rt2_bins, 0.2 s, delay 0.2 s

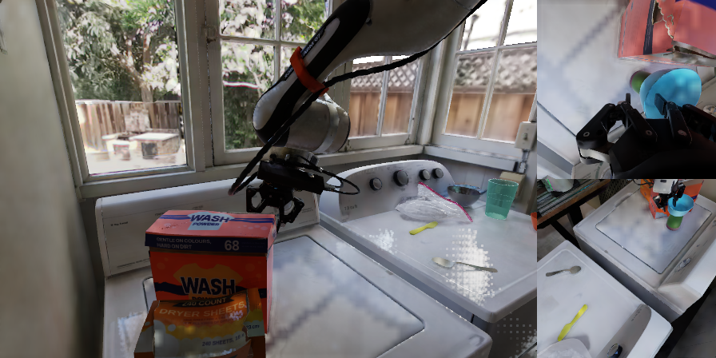R 609 208 148, 9 24 -97, 36 90 26, 45. Camera 34 437 465, 88 -36 -30, -38 -93 1

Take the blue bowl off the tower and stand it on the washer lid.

0 128 128 127 128 128 128 120
